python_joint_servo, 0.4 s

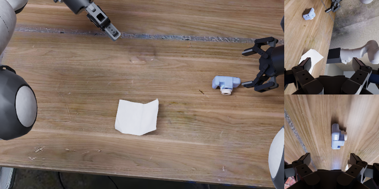R joints 1 24 -15 -116 57 123 -10, 597 -259 122, 15 61 -78, -98 1 -18, 85. L joints 14 51 -16 -64 -38 71 11, 605 103 237, -55 -72 -42, -48 -13 87, 85. Camera 85 -1 1047, 41 3 -91, 7 -100 0
right.servo_j([0.025, 0.421, -0.258, -2.023, 1.002, 2.149, -0.176])
right.gripper.move(0.085)
left.servo_j([0.249, 0.887, -0.279, -1.118, -0.657, 1.238, 0.186])
left.gripper.move(0.085)

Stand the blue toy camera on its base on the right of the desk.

right.servo_j([0.030, 0.357, -0.272, -2.086, 0.964, 2.124, -0.153])
left.servo_j([0.249, 0.887, -0.279, -1.118, -0.658, 1.238, 0.186])
